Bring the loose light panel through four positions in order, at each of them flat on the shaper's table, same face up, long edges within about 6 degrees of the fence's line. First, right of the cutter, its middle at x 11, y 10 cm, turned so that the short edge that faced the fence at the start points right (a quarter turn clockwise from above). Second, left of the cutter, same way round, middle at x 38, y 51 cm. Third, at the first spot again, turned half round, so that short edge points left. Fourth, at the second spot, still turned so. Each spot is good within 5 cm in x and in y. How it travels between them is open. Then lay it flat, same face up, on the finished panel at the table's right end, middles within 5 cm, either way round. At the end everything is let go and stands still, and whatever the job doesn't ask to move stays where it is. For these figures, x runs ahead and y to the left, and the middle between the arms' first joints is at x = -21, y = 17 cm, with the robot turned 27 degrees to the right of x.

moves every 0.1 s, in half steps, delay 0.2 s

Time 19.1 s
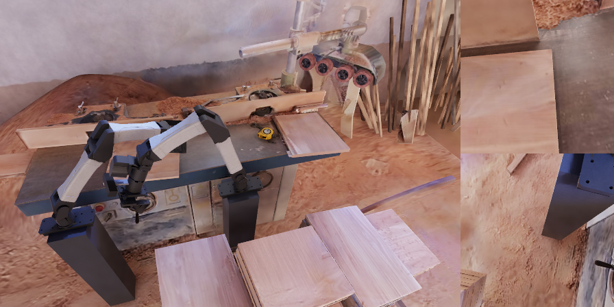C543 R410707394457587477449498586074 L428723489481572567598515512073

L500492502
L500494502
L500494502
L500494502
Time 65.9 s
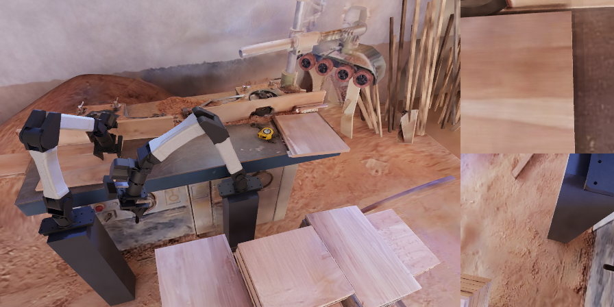C543 R410709392456586473450501586074 L348729482484593533598511515074

R502494501 L365556431467500516500
R500494500 L377558432467500516500
R500494500 L369552434469498518500
L375556433469500518500
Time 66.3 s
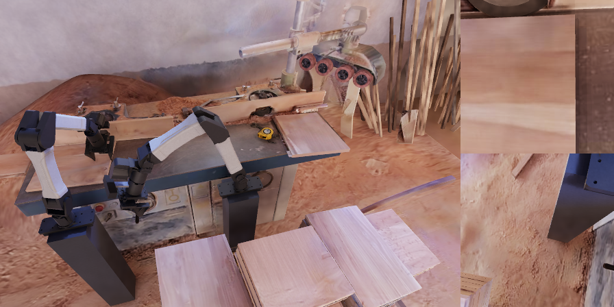C543 R410709392456586473450501586074 L339730481484594531598511516074

L382556435471498515500
R500494500 L374552435471498517500
R500494500 L376554437473496515500
R500494500 L383552441475496514500
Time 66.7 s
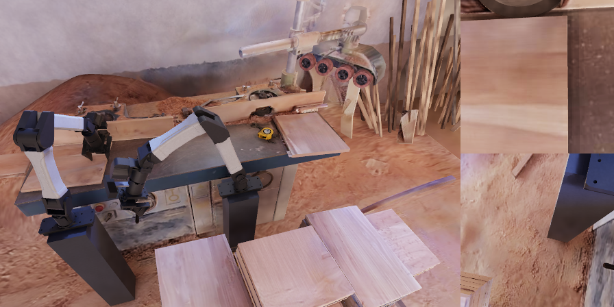C543 R410709392457586474450501586074 L334730480484594530598512514073

R500494500 L395552447476502510500
R500496502 L404550451475502508500
R502494501 L395548455479502507500
R502494501 L392546462481502507500
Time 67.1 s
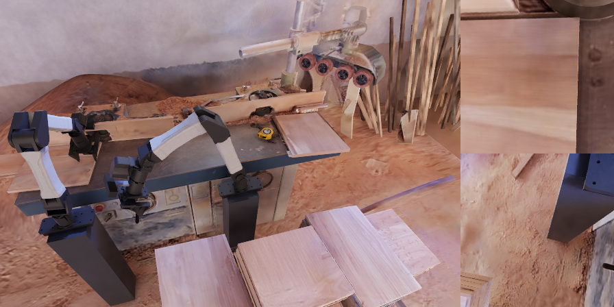C543 R411708392456586473450501586074 L319730479481594529598515516073

R502492501 L403548465482504504500
R502492501 L413546469484504504500
R502492501 L425544468482504504500
R502492501 L428542474486504501500
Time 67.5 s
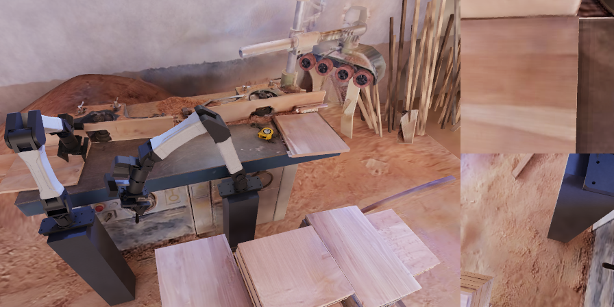C543 R411707392456586473450501586074 L307730479479593529597517517073

R502492501 L453508476488502501500
R502492501 L471482482489506496500
R500492502 L491454488492504494500
R500494500 L503452493494506493500
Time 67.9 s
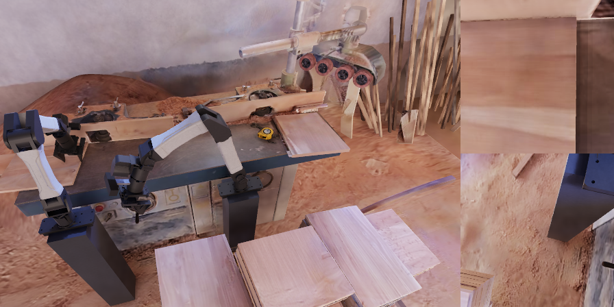C543 R412706393457586473450501586074 L302730478481594529598516515073

R500496500 L493444496499504494500
R500496500 L483442490501504494500
R498494500 L476442487503502493500
R498494500 L475446489503502495500
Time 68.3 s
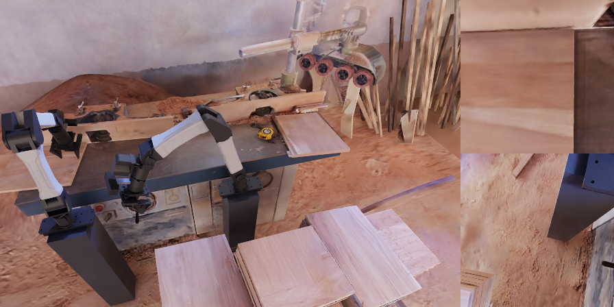C543 R412705393457586474450501586074 L301724479482594528598515514073

R498494500 L488464491
R498494500 L488482493501504494500
R498494500 L486494491503504493500
R496496501 L478498493503504493500
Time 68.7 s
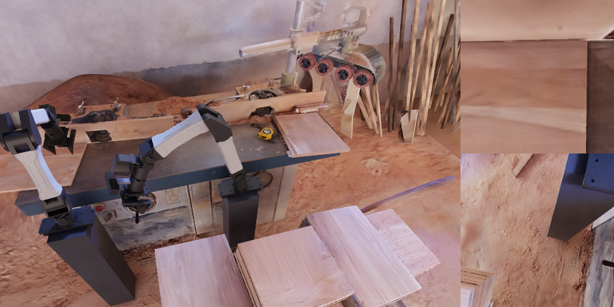C543 R413705393457586474450501586074 L296718480482594530598514515073

R496496501 L477502497505502495500
R496498501 L480504503505504495500
L481508507505504497500
L478510509507504496500
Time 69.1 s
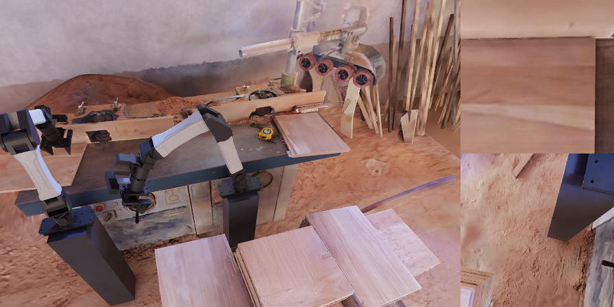C543 R413705393457586474450501586074 L293718478484594531598512515073

L478514511505504497500
L484514510503504497500
L490518509
L494522510
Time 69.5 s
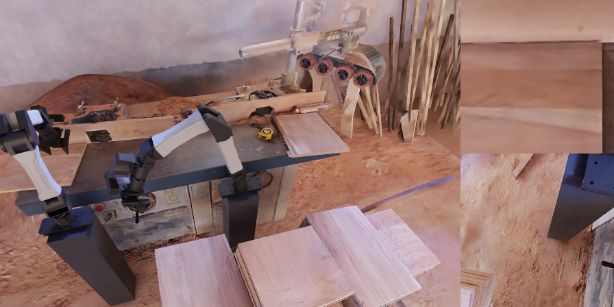C543 R412704393456586473450501586074 L291718479484593534598511515073

L494524510
R500500500 L500500500500500500500
L500500500
hold
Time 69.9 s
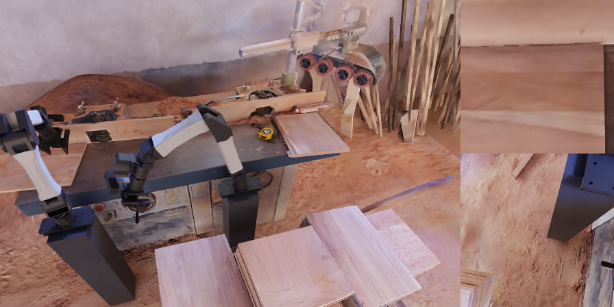C543 R412704393456586474450501586074 L290718480484593534598512514073

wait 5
R487498497497508507500 L478496501505500497500
R472500494496516511500 L455496502509500496500
R461502491493522516500 L425496505515500494500
R452504487492526518500 L406498512519502495500
R454510486492526518500 L416506520519506495500
R456518488493526516500 L421516521519508493500
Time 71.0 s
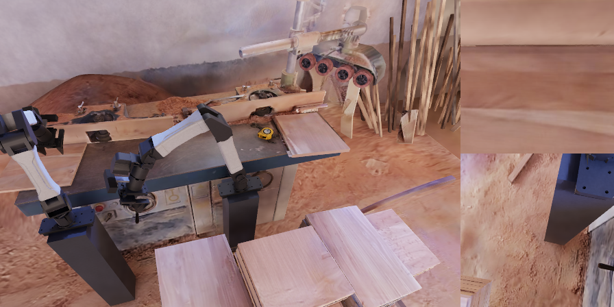C543 R410704393452584475454500589074 L283717478485591538598509517073

R460526487493524514500 L425520522519510492500
R464534486492524510500 L415518522520510489500
R474540486493520506500 L431516520517508492500
R476550485495518503500 L431516520517508494500
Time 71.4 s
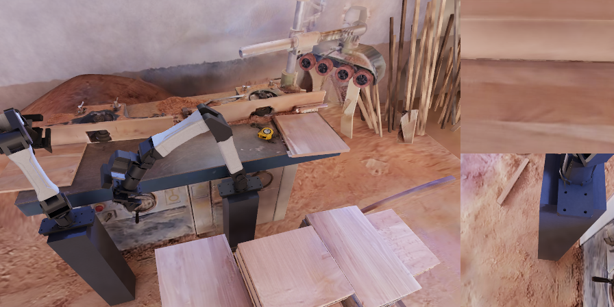C543 R403700393441578478463499593074 L270716480487588546598505518073

R476558485494520501500 L433516520519508492500
R474562486494520501500 L421518523520508491500
R480564486496518499500 L434520516517506492500
R480562486494518501500 L432522510514506490500
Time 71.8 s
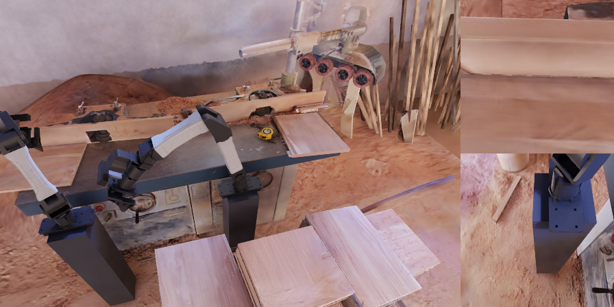C543 R398699392434573480471500596074 L258716483489583554598501518073

R478560485495518503500 L433522514516508490500
R476562485493520504500 L422520516518508490500
R482564486494518501500 L444528505513506487500
R483564488492518502500 L446532498511506485500
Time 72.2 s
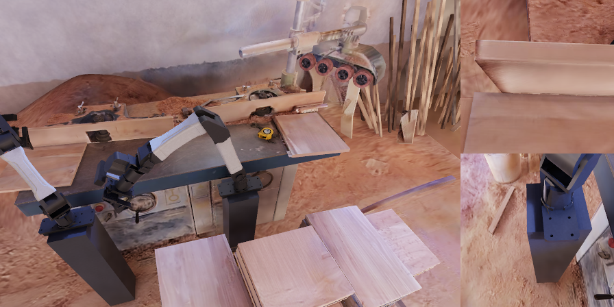C543 R394699391429569483478501598074 L244716486490577563599499517073

R481562488492520502500 L449536500510508481500
R478562487490520502500 L440536506512508483500
R472562486489524505500 L442556497510506483500
R470560485485528508500 L454576488508504482500
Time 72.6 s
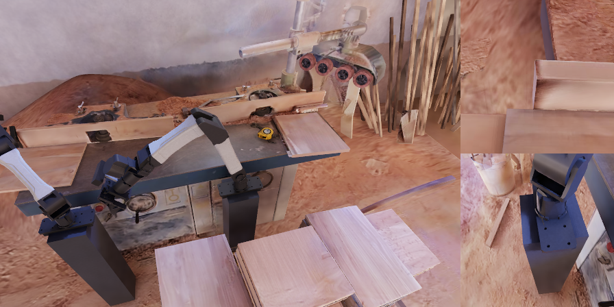C543 R390700391425564486485504599074 L231715488491571570599496516073

R466558485484530510500 L481586488502504481500
R466556485482530512500 L499588488498506482500
R466558485480530513500 L512578491496506484500
R468558487480530513500 L513564495498504490500
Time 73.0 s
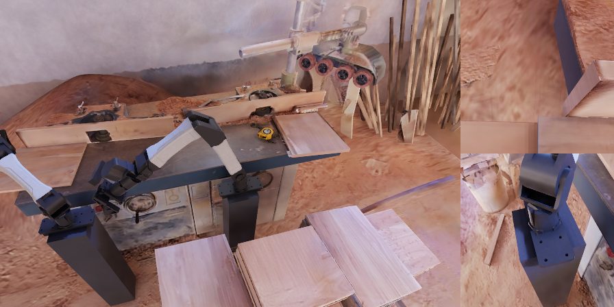C543 R384701390419558491496510599074 L221721488493567574598493516073

R470560487480530513500 L511560495498502492500
R473560488478530513500 L514566497499502494500
R473558490478530513500 L516572496498502492500
R473558492477528514500 L514572499499502494500
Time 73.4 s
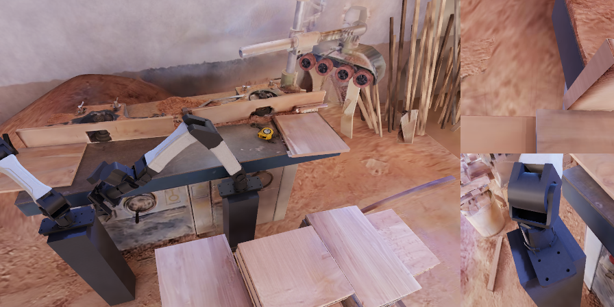C543 R378701390413550498508518598074 L222726487496568573598490515073

R476558493477528514500 L525560500496502493500
R478558493477528514500 L538562495494500491500
R480558492477526514500 L563566487487498487500
R482558492475526514500 L587570484479498482500
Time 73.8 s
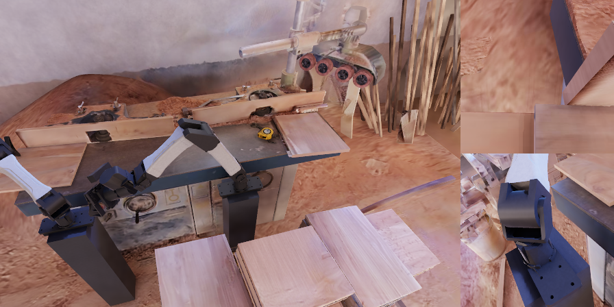C543 R373701390409541505518529594073 L223729487497566575598489514073

R484558493477524514500 L616576485477502473500
R486558495476522512500 L642582485474506461500
R493560496483516506500 L628582484476506460500
R495560495486514503500 L625582483476508458500
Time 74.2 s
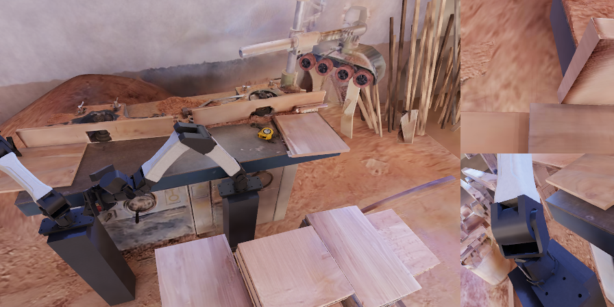C543 R369701390406533511525541588073 L226728487493565576599493515072

R495562497487514505500 L639580481471510457500
R495562495488510503500 L633578479472510459500
R497560495492508500500 L624576475472508459500
R499558494493504497500 L623578479472508459500
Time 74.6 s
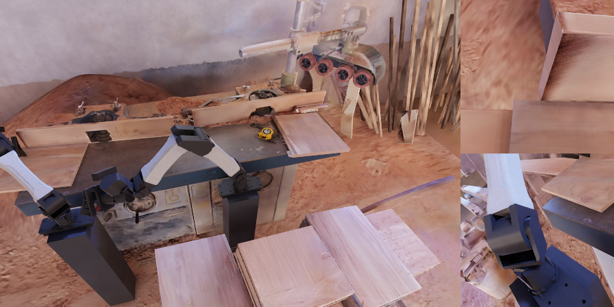C543 R367702391405529515528548583073 L232729487496566575599491513072

R495554495490508502500 L642576473468510460500
R493552496492508502500 L632576475468510460500
R491552496492506500500 L621574472470508460500
R489550496492508502500 L625572471470508460500
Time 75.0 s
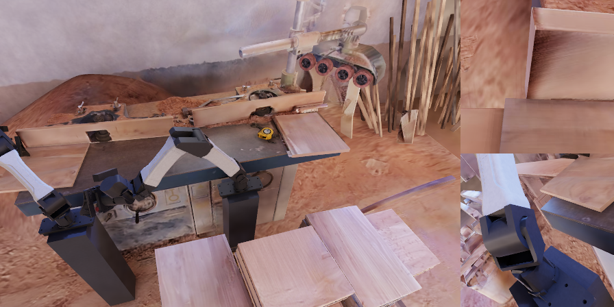C543 R366703391405528517529551581073 L236729487498567574599490512073

R485546495487510507500 L648570467464512461500
R484542493487510507500 L646568466464512461500
R485538495489508505500 L636566468466512461500
R486534495492506502500 L629566463466510461500
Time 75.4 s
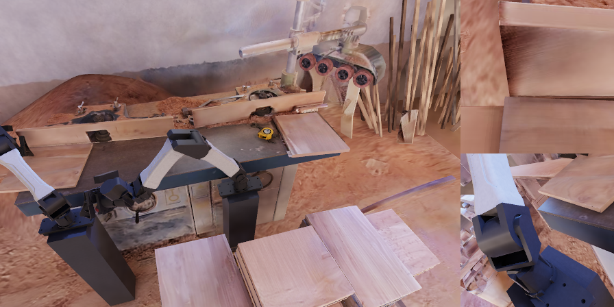C543 R365706391406527519531553579073 L240729488499569572599490511073

R483532496487508507500 L644564464462512462500
R485538497489508507500 L628564460465510463500
R485546499489510505500 L636562460463510466500
R490550502485512508500 L652560458461512466500
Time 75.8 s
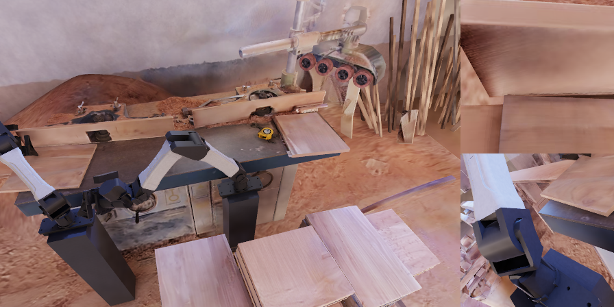C543 R363705391405525520531556577073 L246729488502572569599489508074

R492544500487510507500 L637558455464510467500
R492540502484514510500 L650556454459512466500
R496540501487510507500 L624550450464510467500
R498544500485512508500 L625550446462508470500
